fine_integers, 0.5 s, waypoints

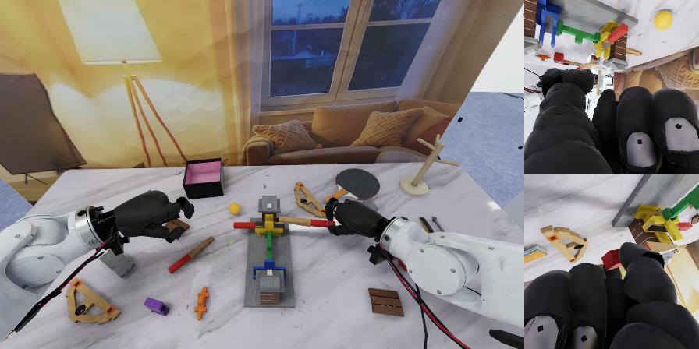R 498 -175 120, 10 66 -75, -99 17 2, 12, tips -50 -119 188, -39 -137 194, -50 -116 104, -25 -109 113, -14 -106 107. L 450 168 198, -4 -76 -65, 85 -36 38, 19, tips -18 124 206, -6 138 204, -23 116 122, -2 109 119, 11 106 112. Camera 164 -9 619, 72 1 -69, 0 -100 -2
49839,-17478,11989,-16220,19336,6356,1157,-4980,-11873,18800,-3937,-13731,19436,-4974,-11577,10360,-2546,-10875,11271,-1409,-10646,10733,44989,16753,19797,20511,11300,-5698,1907,-1750,12363,20594,-647,13848,20389,-2328,11611,12160,-244,10938,11923,1127,10622,11157

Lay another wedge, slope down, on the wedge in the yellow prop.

52036,-13197,13172,-17049,18246,6951,0,-5004,-11852,18808,-3956,-13772,19465,-4977,-11580,10359,-2546,-10875,11270,-1407,-10644,10738,44985,16742,19802,20512,11302,-5693,2245,-1692,12410,20569,-618,13759,20324,-2328,11611,12160,-244,10938,11923,1121,10627,11148
